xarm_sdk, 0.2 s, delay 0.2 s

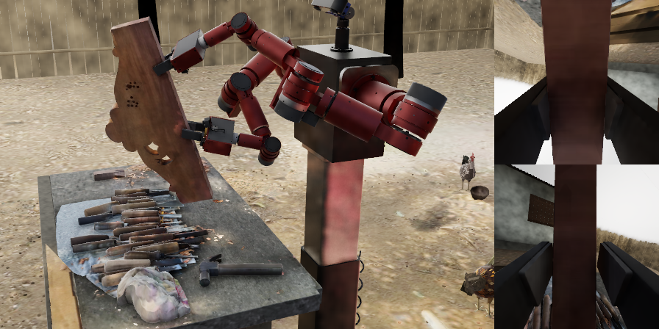R 478 -101 352, 92 -33 20, -37 -90 24, 43. L 558 -79 560, 76 -44 -48, 37 90 -23, 32. Camera 910 1612 876, -33 -88 -34, -94 35 0
right.set_servo_cartesian([478.2, -101.4, 352.3, 50.5, -71.7, 108.3])
right.set_gripper_position(471)
left.set_servo_cartesian([558.0, -79.3, 560.2, -154.3, 57.9, 179.9])
left.set_gripper_position(353)

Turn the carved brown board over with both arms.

right.set_servo_cartesian([478.1, -100.7, 352.2, 50.5, -71.6, 108.4])
right.set_gripper_position(439)
left.set_servo_cartesian([557.9, -80.1, 562.0, -153.5, 58.1, 180.6])
left.set_gripper_position(0)
